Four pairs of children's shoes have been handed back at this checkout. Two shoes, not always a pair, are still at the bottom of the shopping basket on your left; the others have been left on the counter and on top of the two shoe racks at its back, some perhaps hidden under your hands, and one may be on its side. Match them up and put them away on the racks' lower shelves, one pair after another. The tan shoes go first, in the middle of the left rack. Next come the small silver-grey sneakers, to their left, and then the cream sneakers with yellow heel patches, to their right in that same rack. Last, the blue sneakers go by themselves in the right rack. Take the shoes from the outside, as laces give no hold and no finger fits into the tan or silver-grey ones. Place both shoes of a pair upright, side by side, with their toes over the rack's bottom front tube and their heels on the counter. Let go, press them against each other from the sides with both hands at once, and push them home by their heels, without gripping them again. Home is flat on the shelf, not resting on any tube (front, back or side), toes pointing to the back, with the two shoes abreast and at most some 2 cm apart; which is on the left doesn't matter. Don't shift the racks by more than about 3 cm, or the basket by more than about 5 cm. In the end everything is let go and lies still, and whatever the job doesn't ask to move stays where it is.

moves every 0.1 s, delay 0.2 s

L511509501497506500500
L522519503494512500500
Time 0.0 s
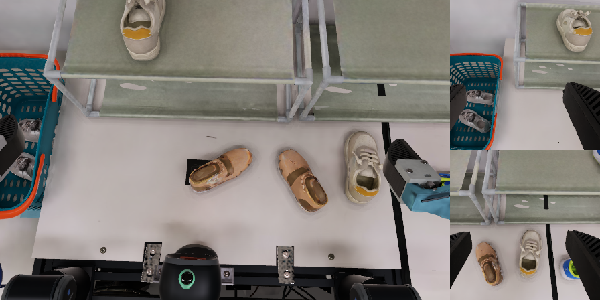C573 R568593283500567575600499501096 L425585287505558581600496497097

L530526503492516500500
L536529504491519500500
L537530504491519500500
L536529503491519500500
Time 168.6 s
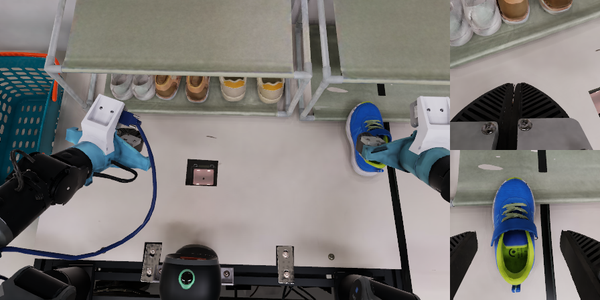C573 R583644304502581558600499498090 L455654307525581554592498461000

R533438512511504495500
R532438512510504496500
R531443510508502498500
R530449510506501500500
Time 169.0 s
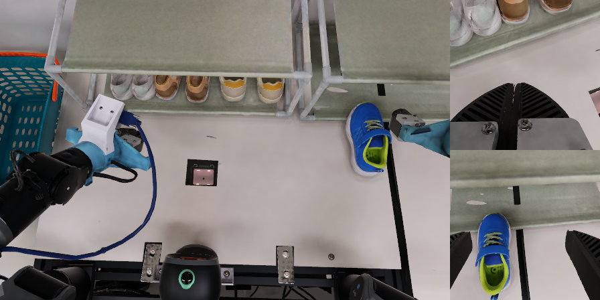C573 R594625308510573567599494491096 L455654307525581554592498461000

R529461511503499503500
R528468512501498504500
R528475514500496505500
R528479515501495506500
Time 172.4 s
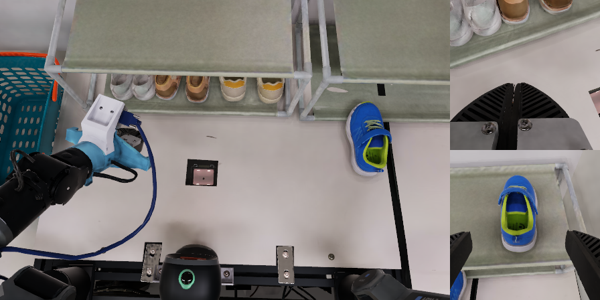C573 R633598325500562578600502498096 L455654307525581554592498461000

R501527534491502500500
R504531531492503500500
R505532530492503500500
R505531528493503499500
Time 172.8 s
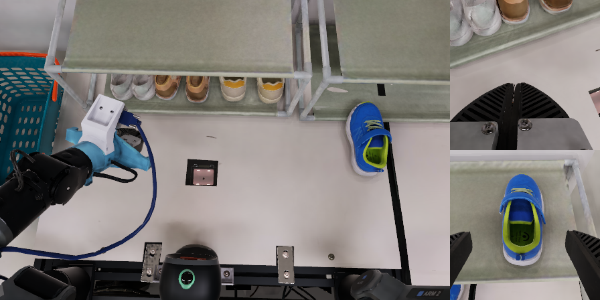C573 R632603334499568573600502500096 L455654307525581554592498461000

R505529527494502499500
R505526525495502499500
R505524523496502499500
R504516516497502499460
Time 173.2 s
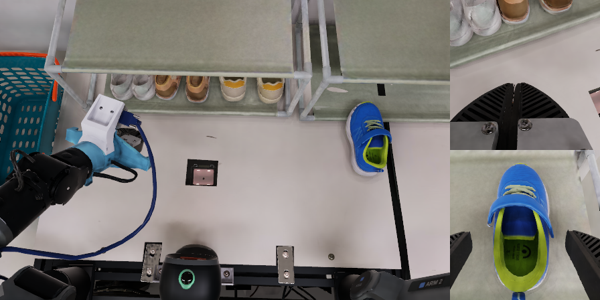C573 R632614342499575567600502499096 L455654307525581554592498461000

R503508509499502499460
R503502504500502499460
R503500503501502498460
R502500503501501499460
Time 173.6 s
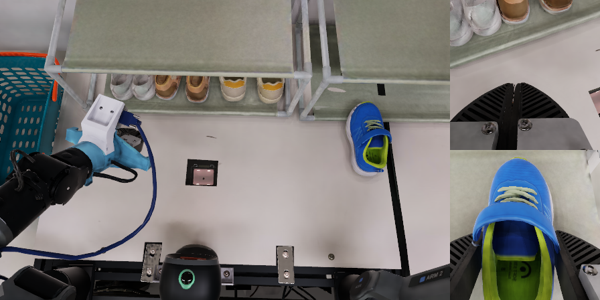C573 R633619346499577564600502499062 L455654307525581554592498461000

R502500503500501499460
R502500503500501499460
R501489500503501498490
R499478498505501497490
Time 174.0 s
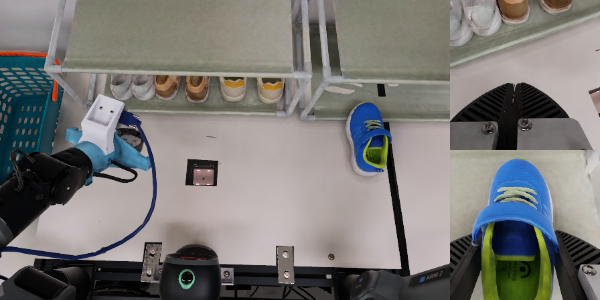C573 R633619346499577564600502498062 L455654307525581554592498461000

R498468495507501496490
R496459493508500496490
R496467495507500497490
R497479497504499498490
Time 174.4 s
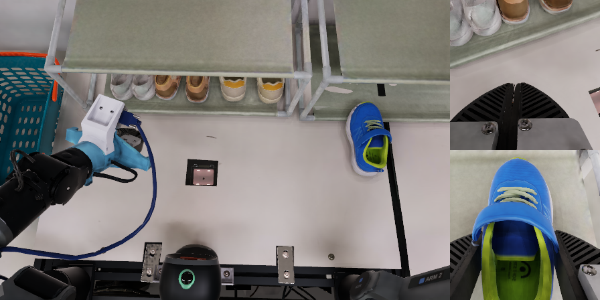C573 R633615346502575566600500497062 L455654307525581554592498461000

R499487498503500499490
R499490498
R499491498
R499491498
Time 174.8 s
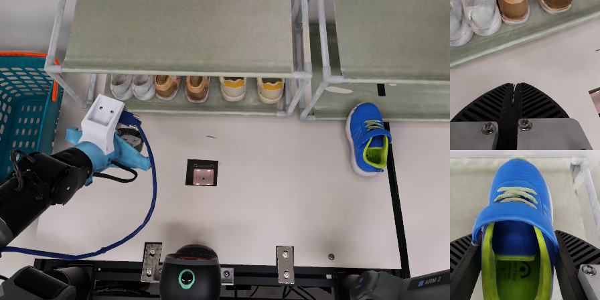C573 R632610345503573568600498497062 L455654307525581554592498461000

R500492499
R500494499
R500497499
hold
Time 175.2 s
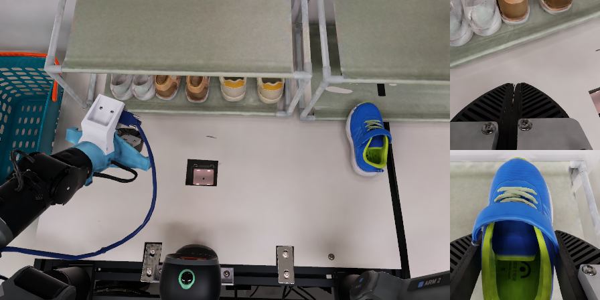C573 R632609345504572569600498497062 L455654307525581554592498461000

hold
hold
hold
hold
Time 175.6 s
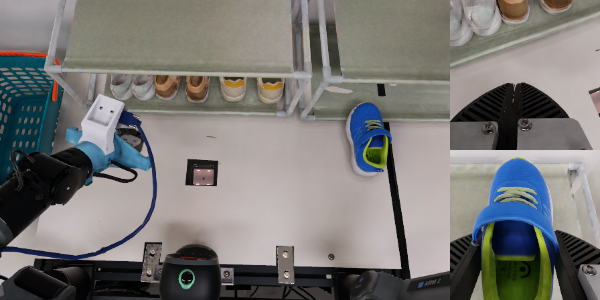C573 R632608345504572570600497497062 L455654307525581554592498461000

R502499487498500499490 L514499501499504501500
R503497473 L528498502499508502500
R502496462497500499490 L538497502499511502500
R501496458497500499490 L541498502500512502500
R498499458497501500490 L542499500500511503500
R496501458497501501490 L542499500500511504500
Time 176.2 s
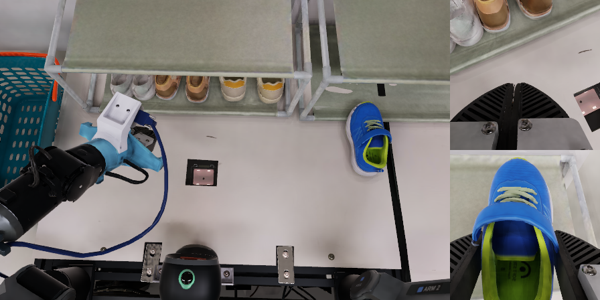C573 R633606337506572569600495496062 L463653307528581552588499453000

R495503458498502501490 L542499500501511504500
R494504459498502502490 L542500500501511504500
R492506459499502502490 L542500499502510504500
R492508460500503503490 L541500499503510505500
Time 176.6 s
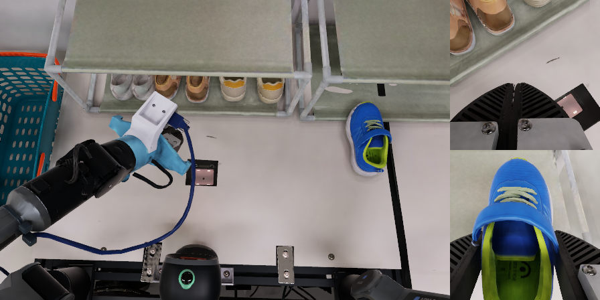C573 R633605322509573568600494493062 L476652307532581549581503441000

R490511461500503503490 L541500499504510505500
R489512462501504503490 L541500499505510505500
R488515464502505503490 L541500500505509504500
R488516466503505503490 L542499500505508504500
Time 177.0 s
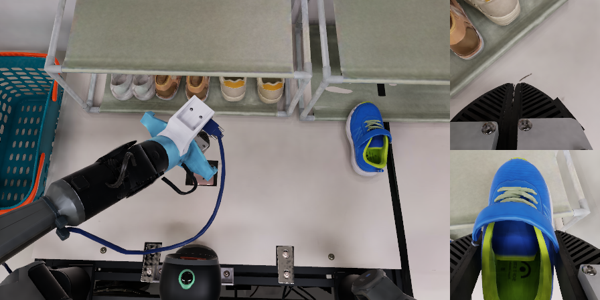C573 R631607308511573568599496488062 L490652306534581548572510432000

R487520469503505503490 L542499500506508503500
R487523472504506503490 L542499500507508503500
R486528477504505503490 L541499500507507503500
R486530480504505503490 L541499500507507502500
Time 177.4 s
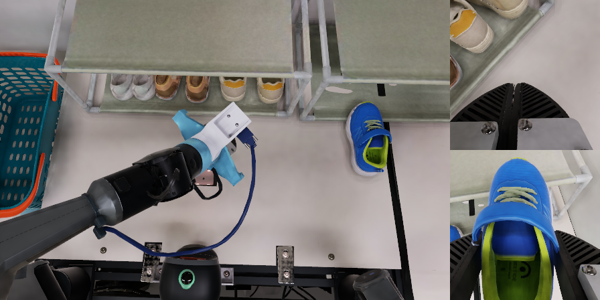C573 R626612296514571569598500481062 L504652306536579549564517425000

R486533486504503502490 L541498500508506502500
R486535491504502502490 L541498500508506501500
R487537497502499502490 L541498500508506500500
R487538501501497502490 L541497500508505500500
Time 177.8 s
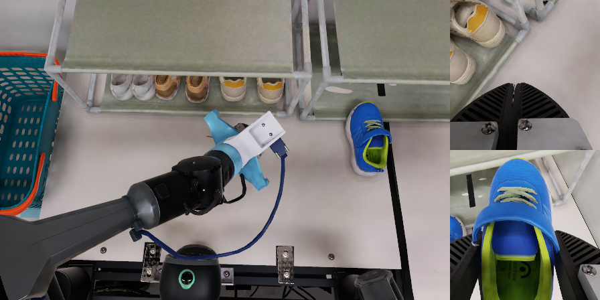C573 R621622289517568572597503475062 L517652306539576552557525421000

R486537507499495501490 L542497500508505499500
R485538511498492502490 L542497500508505499500
R484539516496489502490 L541497500509504498500
R482540518495487502490 L541497500509504497500
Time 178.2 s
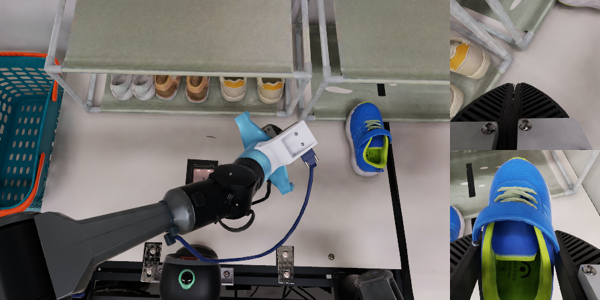C573 R617634289516567573597502477062 L531651306544570556551531420000

R481539520495486502490 L541496500508503496500
R480537521495485502490 L542496500508503496500
R481536524495487502490 L542496500508503495500
R483534526496489502490 L542496499508503495500
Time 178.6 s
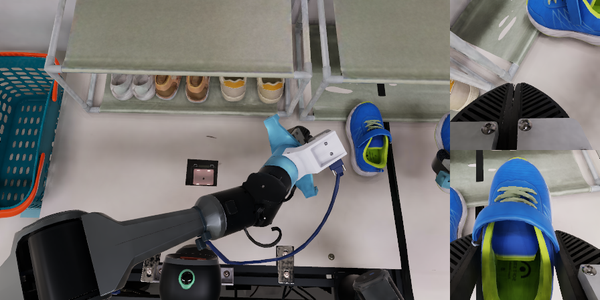C573 R613645295507570571599501490062 L545651305550564559547537420000

R486532526497492502490 L541496500508502494500
R489531524498495503490 L540495501508502493500
R492528520499497503490 L527496501506501495500
R493525516500498503490 L513497501503499497500
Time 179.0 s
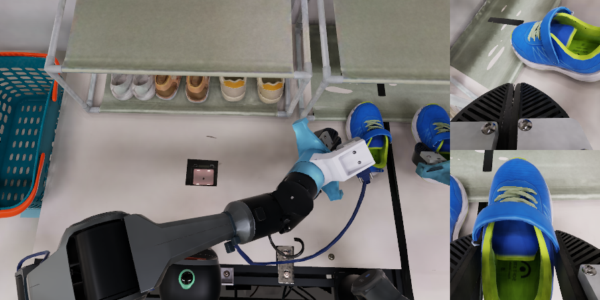C573 R610655302501573568600499499062 L559651305557556561546541421000

R493517511500498503490 L504497501
R492511506500498503490 L501498501
R491507503499497503516 L501498501
R490505502499497503516
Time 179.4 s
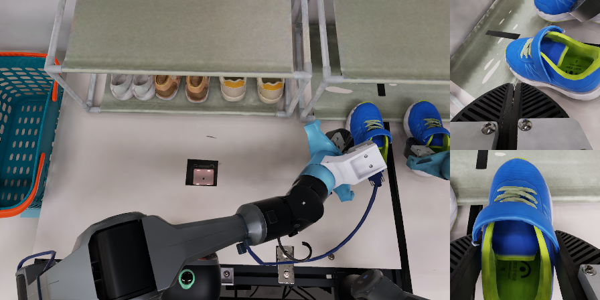C573 R611661307501573568600499499062 L563651305559552562546542421000

R489505502499497504513
R490505501499497503500
R492505501500497503500
R493503501500498503500
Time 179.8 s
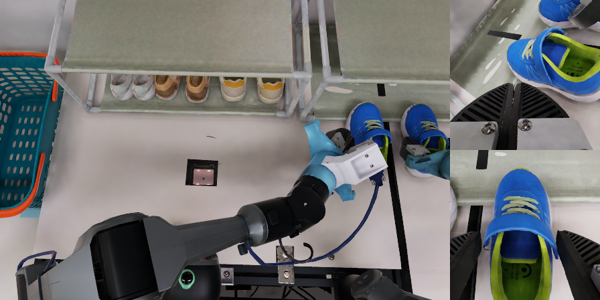C573 R611662307501574568600499499076 L564651305558551563547542422000

R494502501
R497500501
hold
R498487494
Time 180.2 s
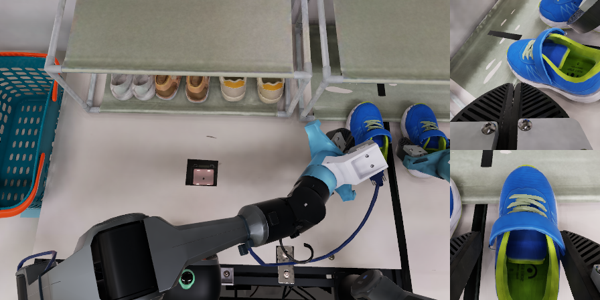C573 R609663307499574568600501501076 L564650305558551563547542422000

R499473487501499500500
R499465483
R504463480500499500500
R509464478498501502500
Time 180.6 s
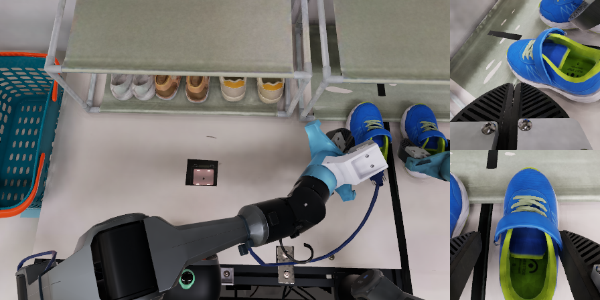C573 R608659305497574567600503502076 L564650305558551563547542422000

R516474482496501505460
R522483487495501507460
R528495494495499510460
R531505499494498512460
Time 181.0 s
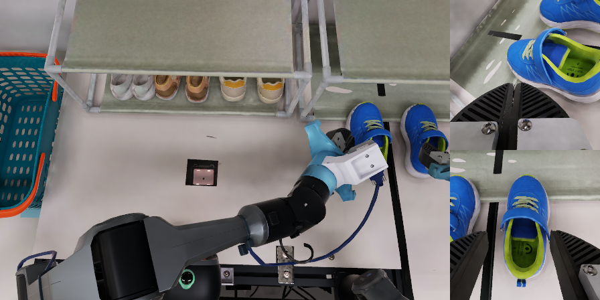C573 R610648300493575566600507503053 L564650305558551563547542422000

R522506500496499509469
R518508503497498508487
R517509505497498508500
R518510506498497507500
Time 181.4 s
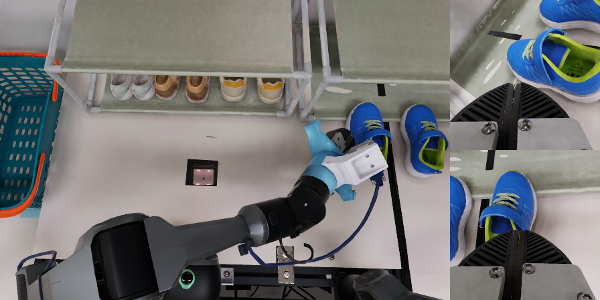C573 R618649299481577561598520505000 L564650305558551563547542422000

R514510506498498506500
R510508505499499504500
R508507505499499503500
R507506505499499502500
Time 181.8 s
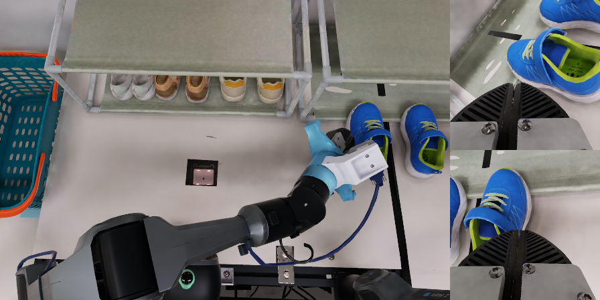C573 R622653301472576558595529508000 L564650305558551563547542422000

R506505505499499502500
R506505505
R505505505500499502500
R504503504
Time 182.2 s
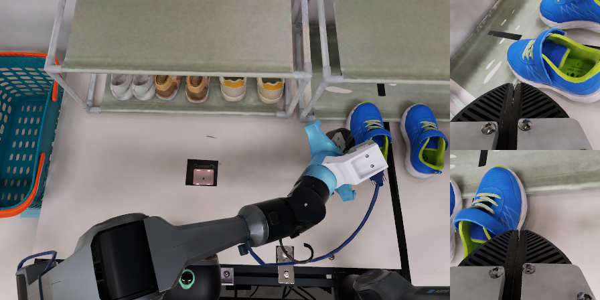C573 R624656302468576557594533509000 L564650305558551563547542422000

R503501503
R503499502
R503498501
R502498501
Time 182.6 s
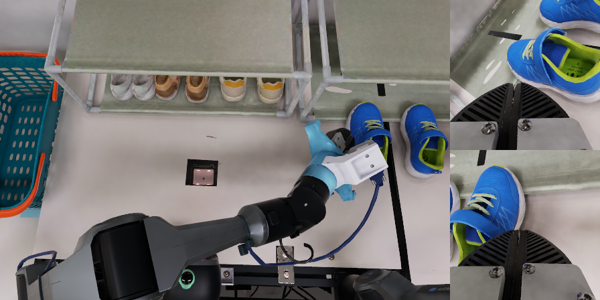C573 R625657303466576556593535510000 L564650305558551563547542422000

R502498501
R502499501
R502499501
R502499501
R502499501
R502499501
R502499501
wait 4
R502505505 L502509505499501501500
R503511509 L503518510498501502500
R503516513 L504525513497501504500
R502519514 L504530515495501504500
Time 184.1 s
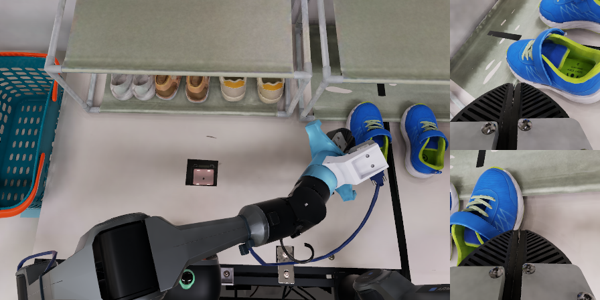C573 R625657304467576556594534510000 L564651305558551563547542422000

R500518513 L504527514495500503500
R499516512 L506524512496501502500
R495512509 L509517509497501501500
R492509506 L511511506497501500500
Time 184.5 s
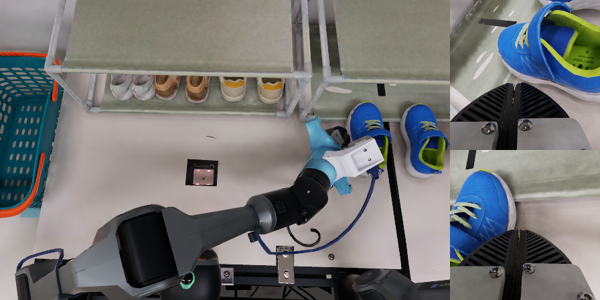C573 R626663308467576556593534509000 L565660309555556562545542421000

R487507503 L512505504
R483506500 L513502502
R481503499 L512500502
R481500500 L511500502
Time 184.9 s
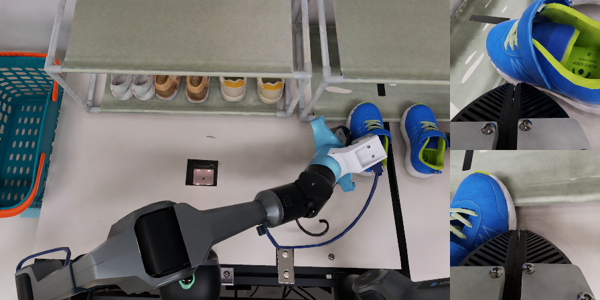C573 R624665311467576556594534509000 L569664311555558560544540420000

R478501500 L511502502
R474502500 L512502500
R473502499 L513503498
R472503498499498502500 L514503497
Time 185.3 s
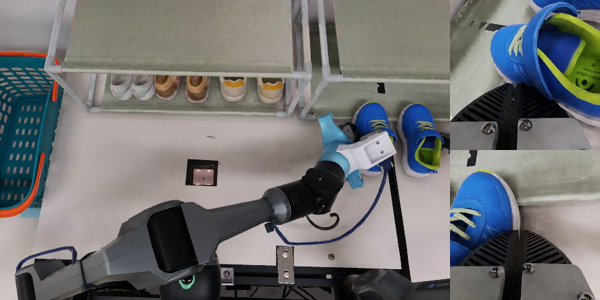C573 R621665311470576557594532508000 L573663313555557561546540421000

R478503498499498502500 L510504496
R483504498499497502500 L506504495
R486503498499497502500 L504503495
R486503498499497502500 L504503495
